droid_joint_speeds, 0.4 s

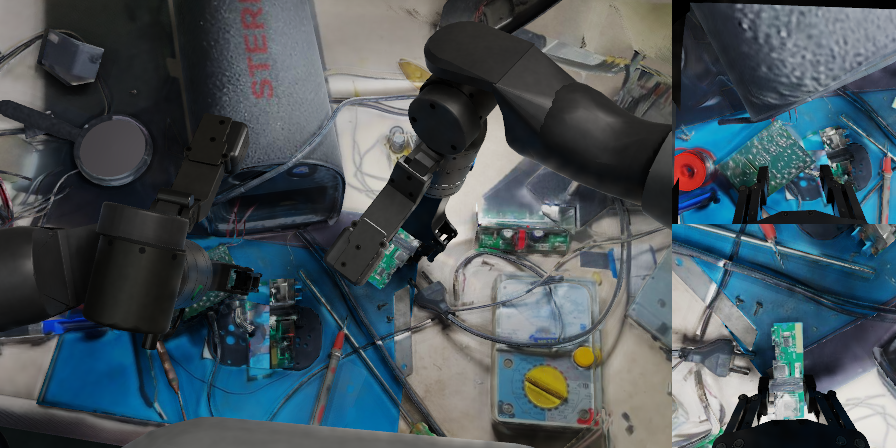R joints 82 17 -108 -74 6 -2 67, 399 -31 18, -14 9 -99, 54 84 0, 32. L joints -67 59 85 -131 -140 23 77, 323 158 91, 30 -5 -95, -15 -99 0, 50. Camera 105 18 814, 36 4 -93, 10 -100 0

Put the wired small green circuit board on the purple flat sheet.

[0.07, 0.06, 0.03, -0.06, 0.05, 0.02, 0.05, 1.00, 0.00, 0.00, 0.00, 0.00, 0.00, 0.00, 0.00, 0.32]
